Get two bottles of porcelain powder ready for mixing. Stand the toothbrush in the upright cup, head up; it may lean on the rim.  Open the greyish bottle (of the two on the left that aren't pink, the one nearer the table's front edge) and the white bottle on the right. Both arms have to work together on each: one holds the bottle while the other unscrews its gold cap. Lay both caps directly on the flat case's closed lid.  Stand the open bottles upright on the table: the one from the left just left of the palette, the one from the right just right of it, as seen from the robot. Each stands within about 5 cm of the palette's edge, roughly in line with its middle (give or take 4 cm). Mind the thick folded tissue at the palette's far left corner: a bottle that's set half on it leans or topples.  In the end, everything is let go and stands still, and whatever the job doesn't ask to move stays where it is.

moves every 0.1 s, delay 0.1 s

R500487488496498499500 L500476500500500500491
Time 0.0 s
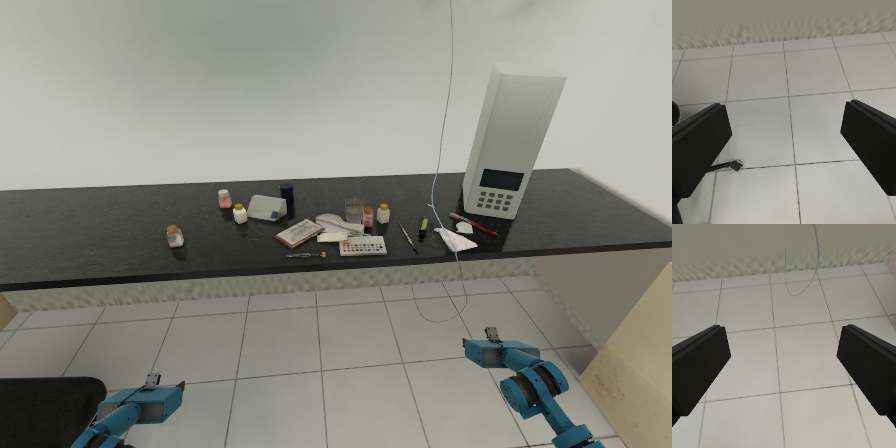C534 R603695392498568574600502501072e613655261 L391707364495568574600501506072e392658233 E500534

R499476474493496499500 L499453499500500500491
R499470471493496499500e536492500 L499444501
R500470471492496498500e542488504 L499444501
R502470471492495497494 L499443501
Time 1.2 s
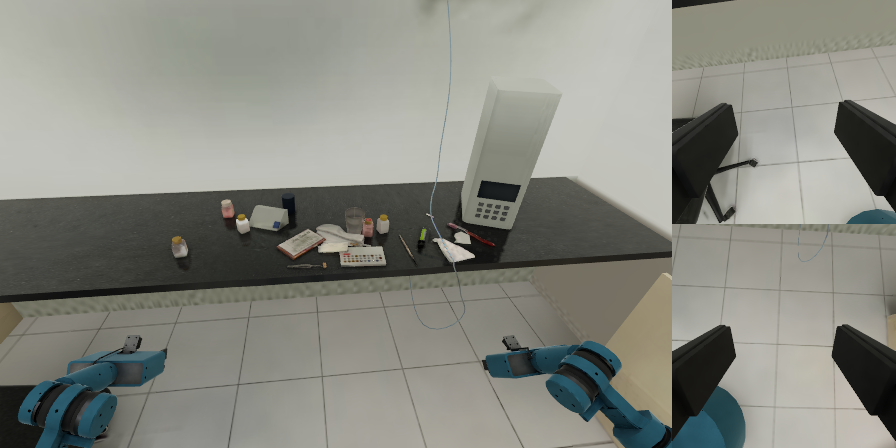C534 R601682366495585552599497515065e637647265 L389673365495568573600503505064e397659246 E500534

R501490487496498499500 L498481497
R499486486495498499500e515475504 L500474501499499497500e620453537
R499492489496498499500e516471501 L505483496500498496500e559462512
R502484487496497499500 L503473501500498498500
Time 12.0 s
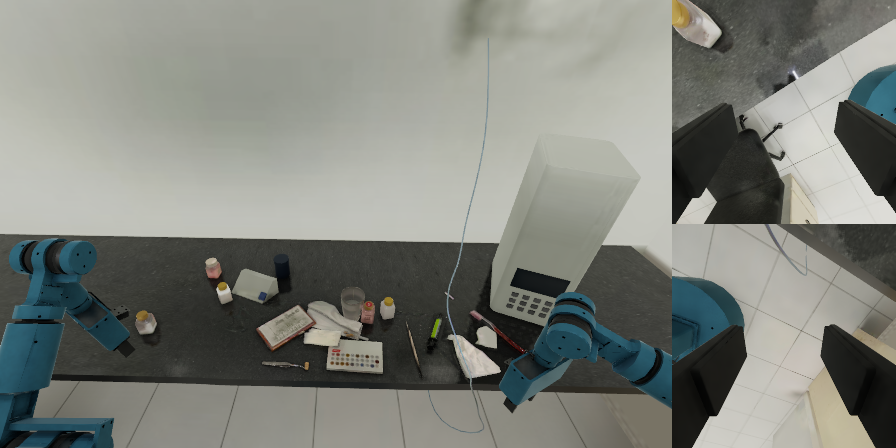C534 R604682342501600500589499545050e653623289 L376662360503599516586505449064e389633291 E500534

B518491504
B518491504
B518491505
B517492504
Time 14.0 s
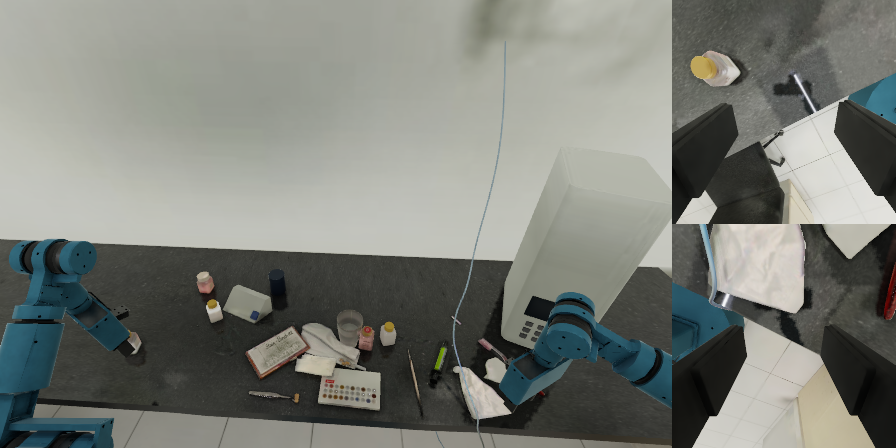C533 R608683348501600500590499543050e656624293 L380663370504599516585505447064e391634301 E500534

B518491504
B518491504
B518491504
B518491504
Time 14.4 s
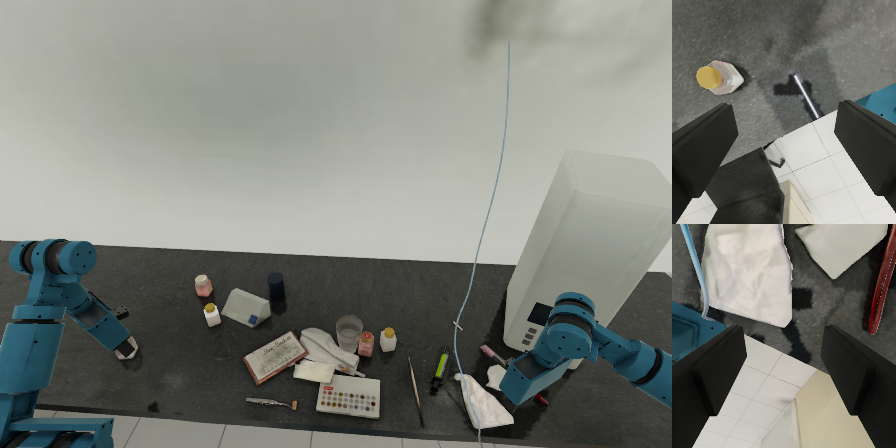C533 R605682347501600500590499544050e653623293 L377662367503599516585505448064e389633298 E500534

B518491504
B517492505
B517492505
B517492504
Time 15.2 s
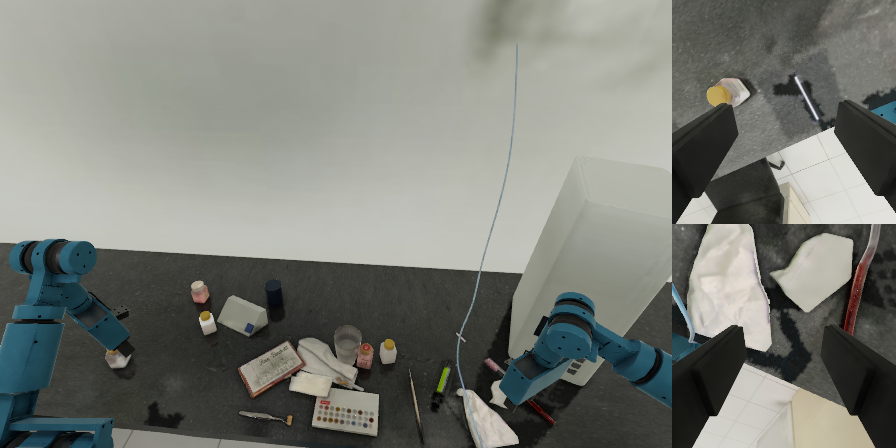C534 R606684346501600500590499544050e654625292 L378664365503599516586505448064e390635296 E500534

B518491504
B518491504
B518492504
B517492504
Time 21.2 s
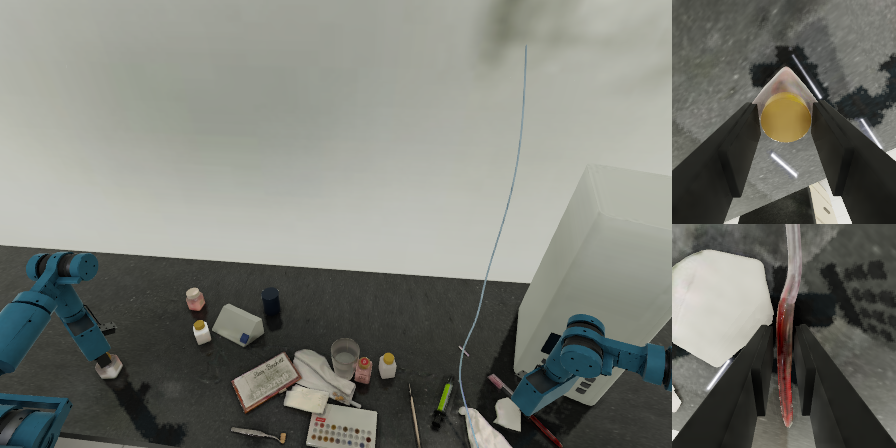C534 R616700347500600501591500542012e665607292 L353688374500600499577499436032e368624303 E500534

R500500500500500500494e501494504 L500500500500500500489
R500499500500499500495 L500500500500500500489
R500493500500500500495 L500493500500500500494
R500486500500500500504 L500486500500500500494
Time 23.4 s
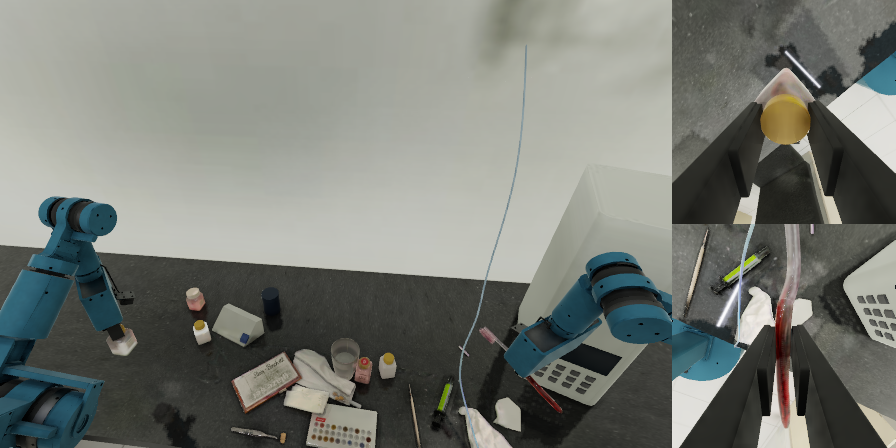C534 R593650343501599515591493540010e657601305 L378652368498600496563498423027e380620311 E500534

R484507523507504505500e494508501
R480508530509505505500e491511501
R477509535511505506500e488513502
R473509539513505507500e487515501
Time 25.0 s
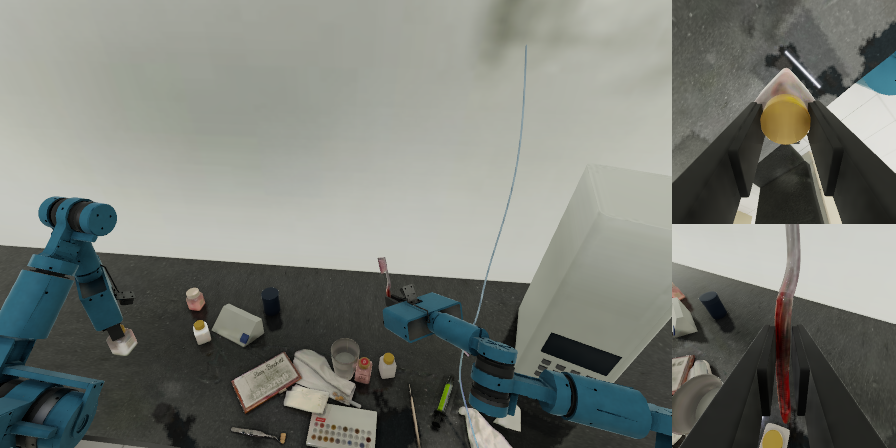C534 R532650389459545579590505544010e632630300 L378652368498600496563498423027e380620311 E500534

R453497483510489503500e484515491
R457498480509489502500e486513492
R463499480508490502500e488510493
R470500482506492501500e490508494
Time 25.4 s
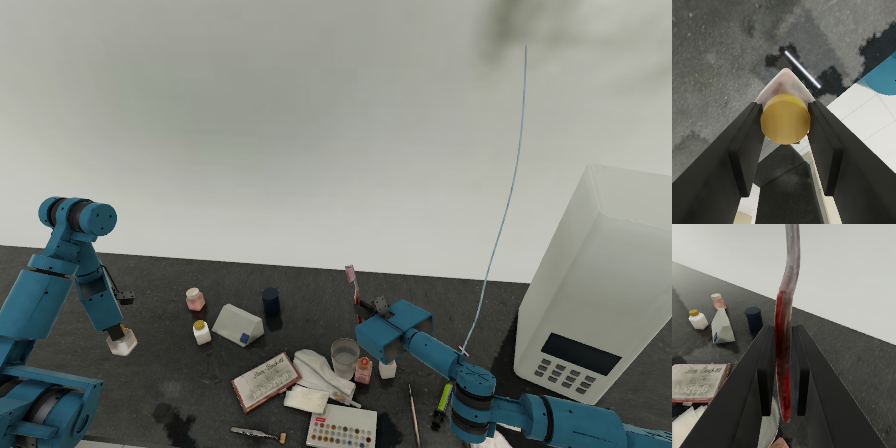C534 R513648382444530577581502558010e626635297 L378652368498600496563498423027e380620311 E500534

R479501486504495500500e492506496
R488500492502497500500e495503497
R495500497e498501499
hold
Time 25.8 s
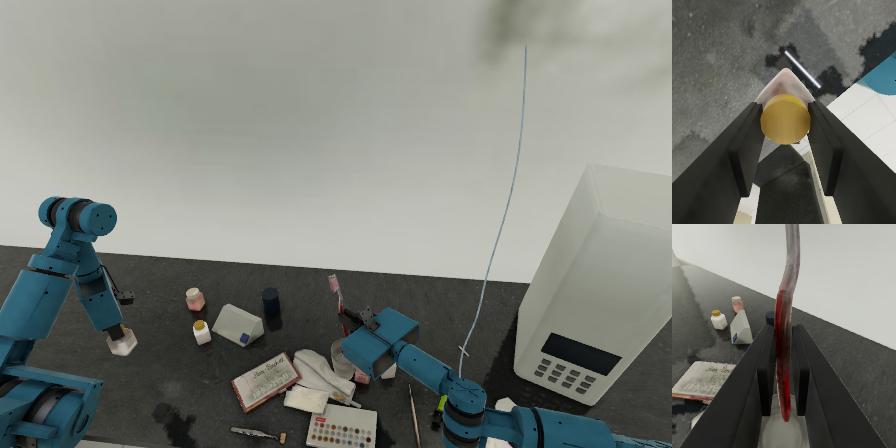C534 R505648376438526574577499564010e623638295 L378652368498600496564498423027e380620311 E500534

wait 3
R499506499
R499512499
R499514499
R500514500
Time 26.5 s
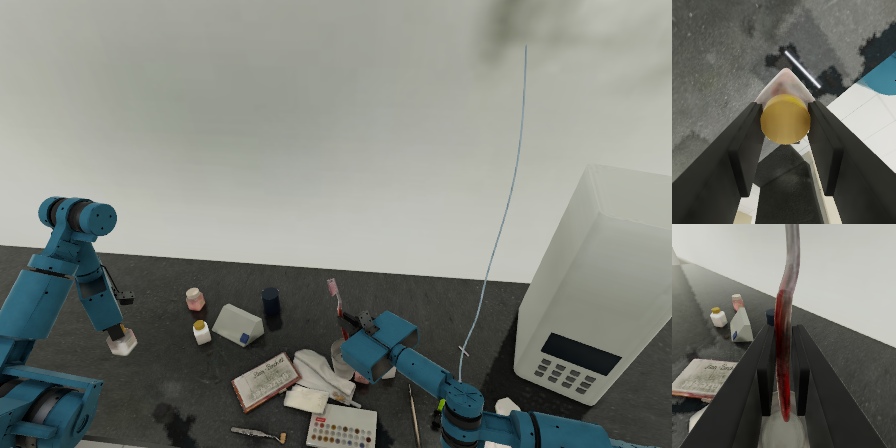C534 R504651376438526574577499564010e622639293 L378652368498600496564498423027e380620311 E500534

R500514500
R500514500
R500514500
R500514500
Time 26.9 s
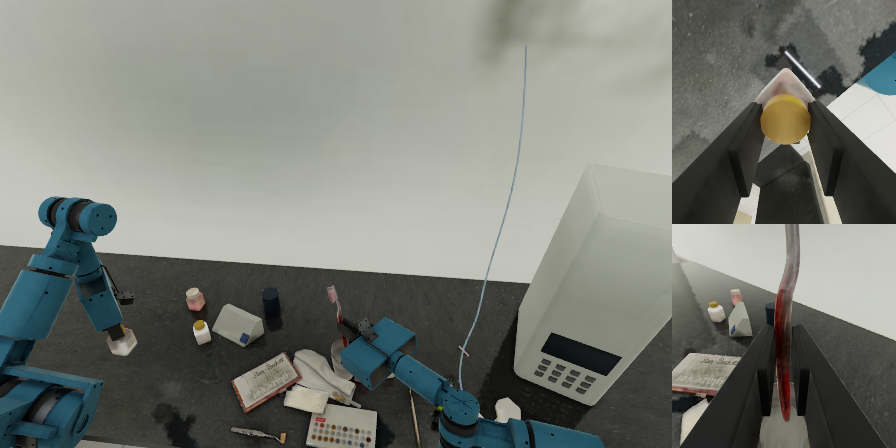C534 R504657376438526574577499564010e621642290 L378652368498600496564498423027e380620311 E500534

R500515500
R500514499
R500514499
R500514500
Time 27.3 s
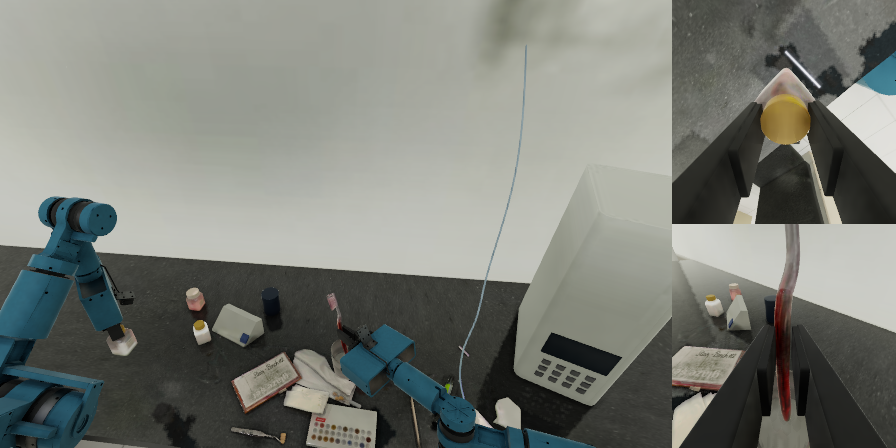C534 R504663376438526574577499564010e619644286 L378652368498600496564498423027e380620311 E500534

R500514500
R500514500
R500514500
R500513500
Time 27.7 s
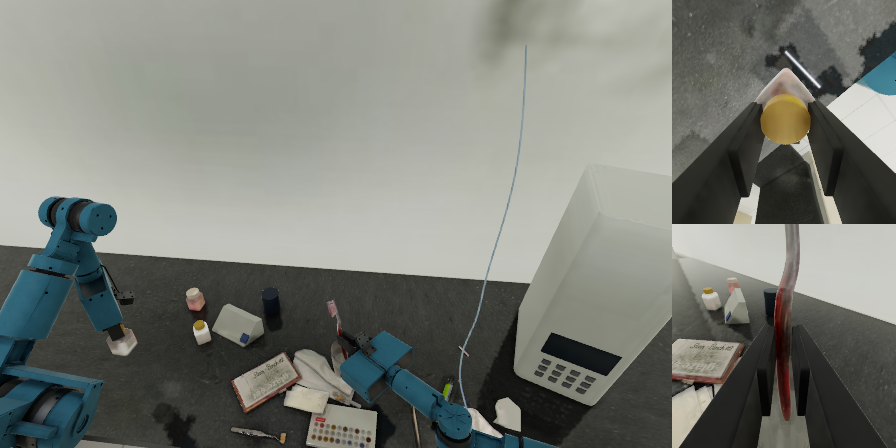C534 R504669376438526574577499564010e617647282 L378652368498600496564498423027e380620311 E500534

R500511500
R500510499
R500506500500500500518
R500501500500500500518
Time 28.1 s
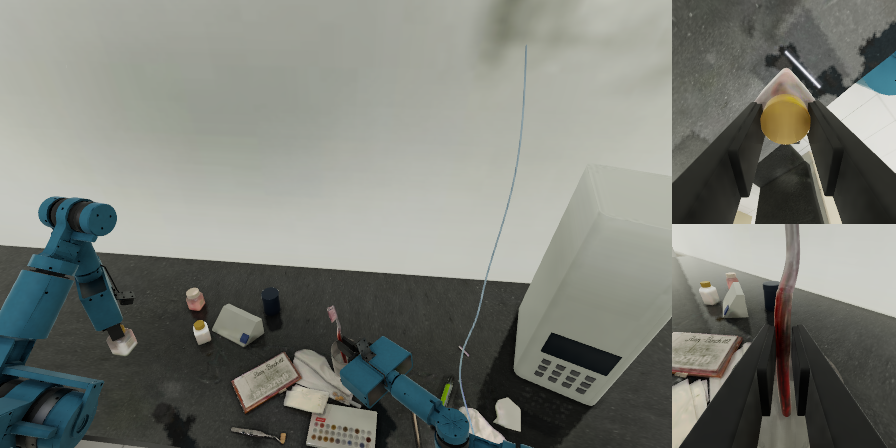C534 R504674376438526574577499564013e615649279 L378652368498600496564498423027e380620311 E500534

R500499500500500500510
hold
R510490487
R520480474
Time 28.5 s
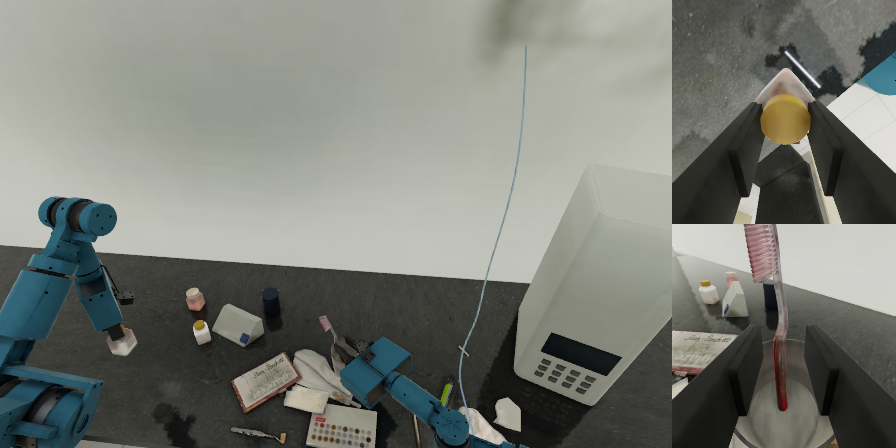C534 R505673375438526574577499564028e617649279 L378652368498600496564498423027e380620311 E500534

R525478469500500500528
R525478469500500500528
R515488482499500500517
R505497495
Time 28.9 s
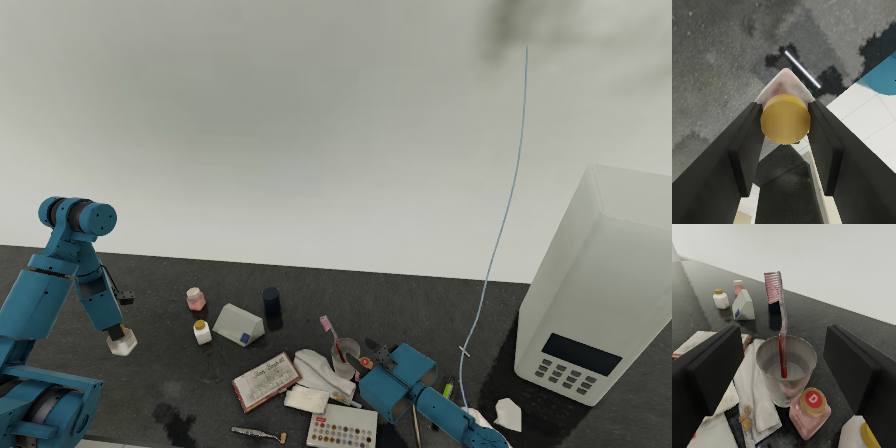C534 R514664364439526575577499564055e629646275 L378652368498600496563498423027e380620311 E500534

hold
hold
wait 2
R493510495e494503498
R477533482498501499500e480509495
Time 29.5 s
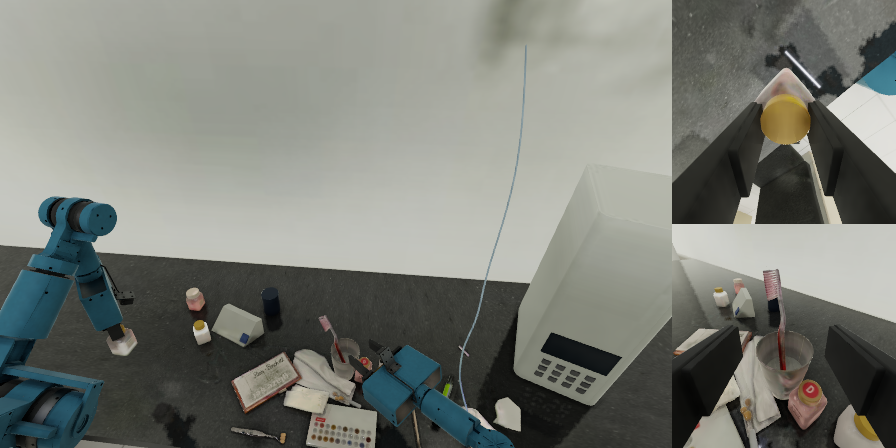C534 R515664363439526574577499564056e629647275 L378652368498600496564498423027e380620311 E500534

R458553464497502498500e463516491
R443556448e452518487
R437545439500499500500e449516485
R443528443502497501500e455512486
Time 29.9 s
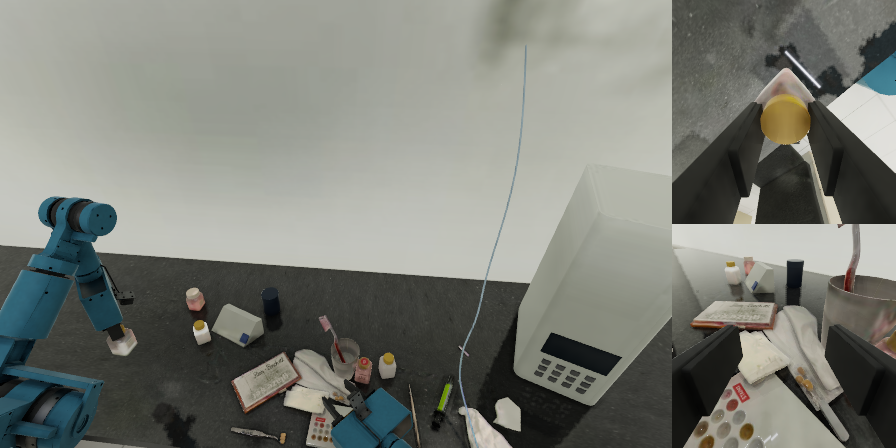C534 R497684347441529575578499562056e616652271 L378652368498600496564498423027e380620311 E500534

R461513461503497502500e471506490
R484504484e488502496
R497501497
hold
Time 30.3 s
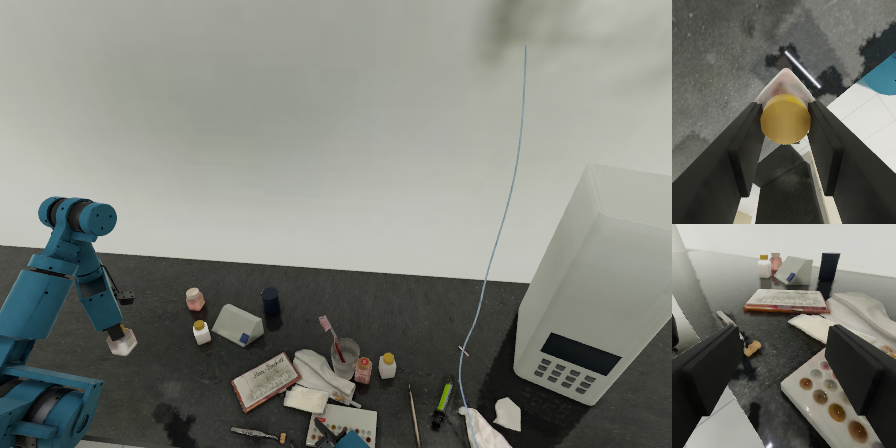C534 R484690332438525574576499564056e605655267 L378652368498600496564498423027e380620311 E500534

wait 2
L506503500500502501500e503502499
L523510501500506502500e510505499
L546519500499511502500e519509498
L568528496498516502500e529513496
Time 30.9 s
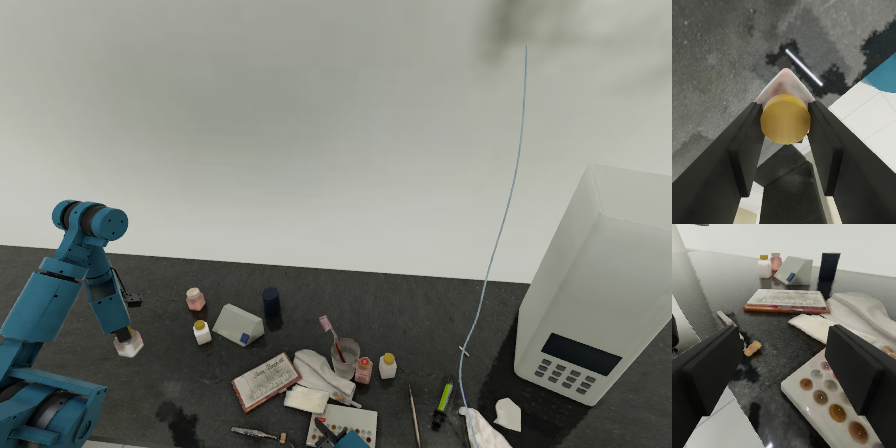C534 R484690332438525574576499564056e605655267 L384655368496600496559499419027e383622310 E500534

L585533490499519502500e536516494
L599534481499522501500e541517491
L607533471499524499500e545516489
L609530462500524498500e546515486
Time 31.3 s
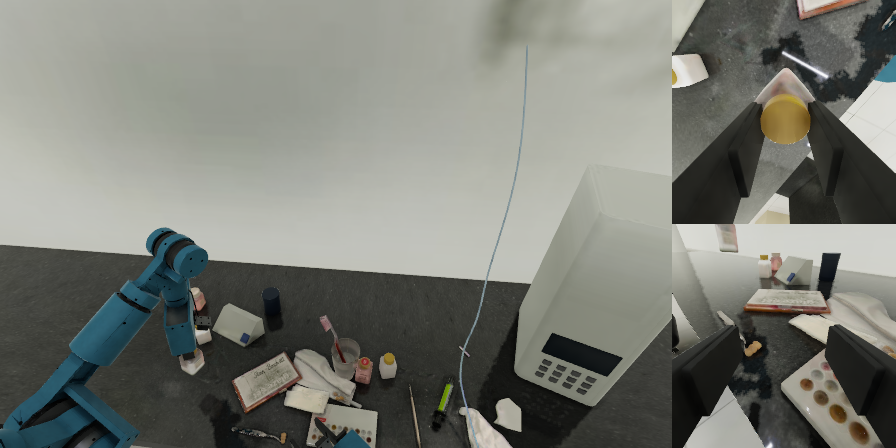C534 R484690333438525574577499564056e605655267 L422669365492600496533499406027e398628308 E500534

L605525455501522497500e545513485
L595517453501520496500e541510485
L580511455500518496500e535507486
L560506463500513496500e527504489
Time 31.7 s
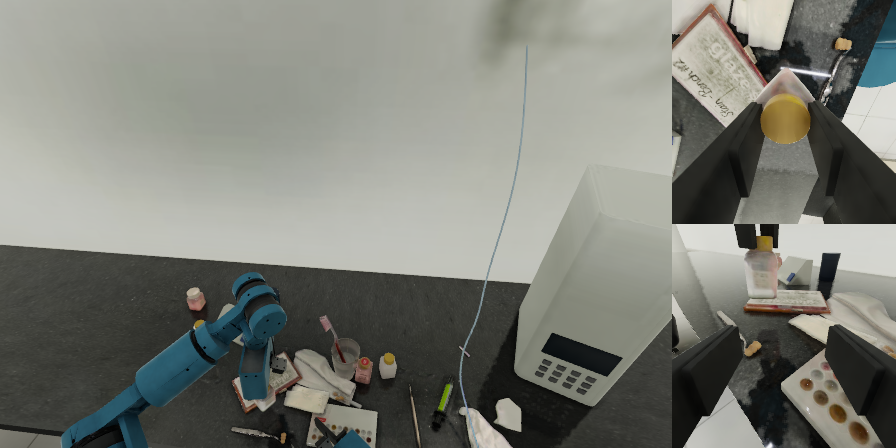C534 R484690333438525574577499564056e605655267 L460678350495600499506499400027e414633304 E500534

L535503476501508497500e515503493
L513501490500503499500e505501497
L502500498
hold
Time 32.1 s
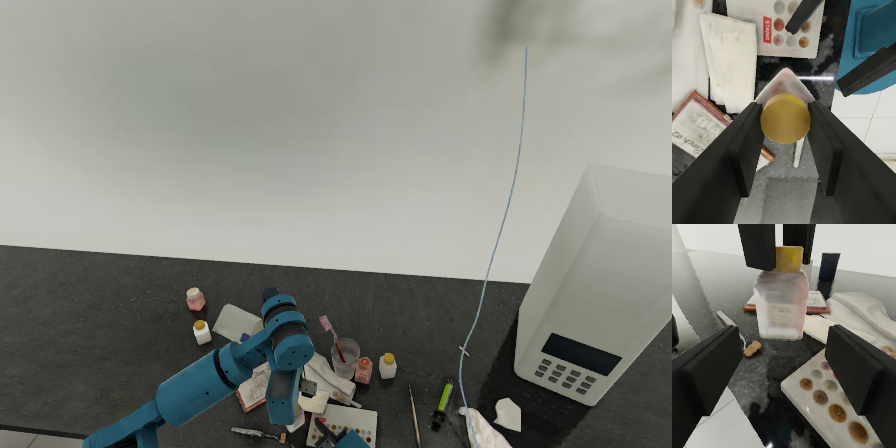C534 R484690333438525574577499564056e605655267 L477680340499600500492500400027e422634301 E500534

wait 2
R497502504 L501503500
R495504508 L502507500
R494504509 L502508500
R493503508499500500500 L501508500
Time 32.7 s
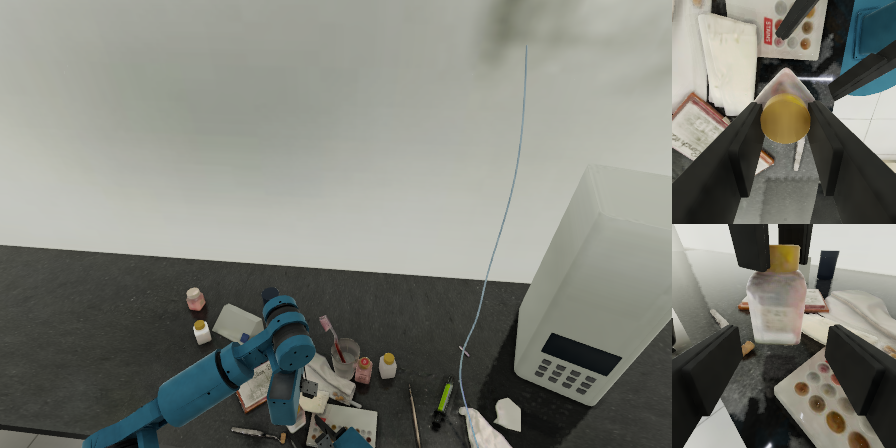C534 R484692335438526574577499564056e603654268 L478682340500600499493499400027e422634301 E500534

R493502508 L500508500
R493502509 L500508500
R493502509 L500506500
R493502509 L500505500
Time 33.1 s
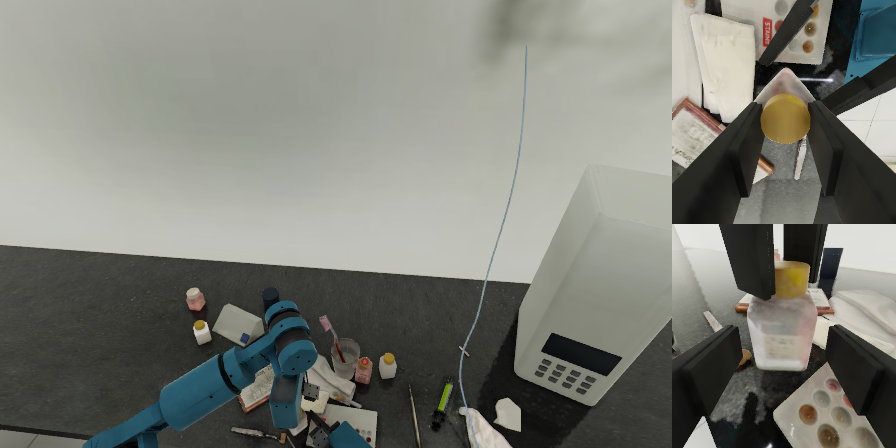C534 R481693338438526574577499564056e600654270 L478685340500600499493499400027e422635300 E500534

R493502508 L500505500
R493502508 L500504500
R496501505500500500494
R499500502500500500494
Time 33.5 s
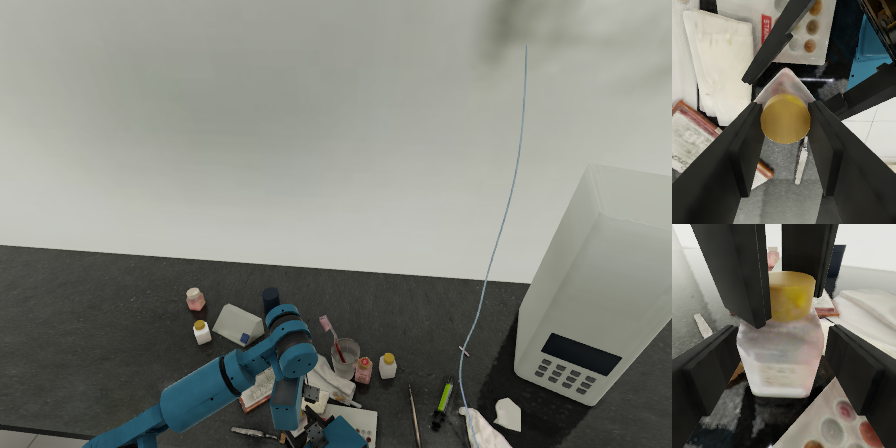C534 R478694342438526574577500564054e597653273 L478686341500600499493499400027e421635300 E500534

R500499500500500500489
R500499500500500500489
R499500500500500500489
R499500501500500500489
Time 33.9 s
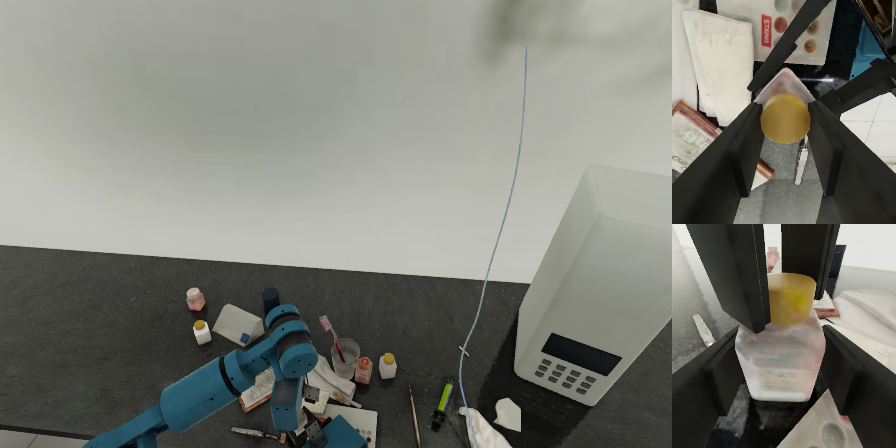C534 R478694342438526574577500564041e596653273 L478687341500600499493499400027e421635299 E500534

R500500500500500500489 L500500500500492500500
R500499500500500500494 L500500499500483500500
R500499500500500500494 L500500499500480500500
R500500500500500500494 L500500499500480500500
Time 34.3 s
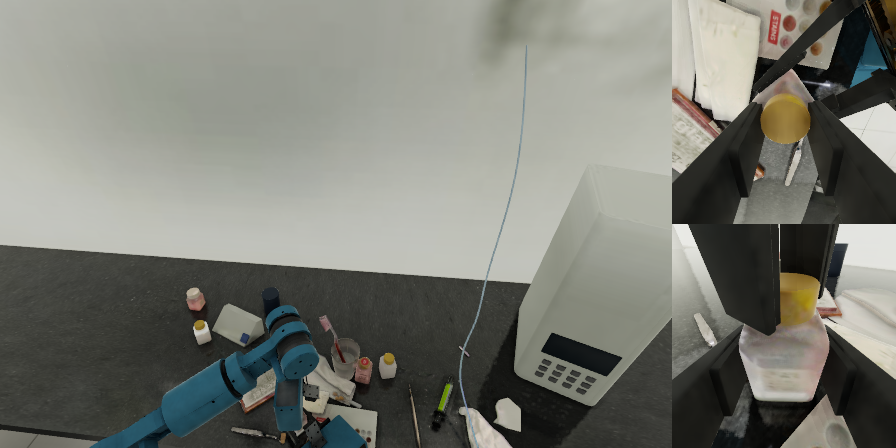C534 R478694342438527574577500564039e596653273 L478687341500600500508500400027e423637298 E500534

R500500500500500500504 L501500499500480500500
L501500499500481500500
L500500499500481500500
L500499499500480500500e499500500
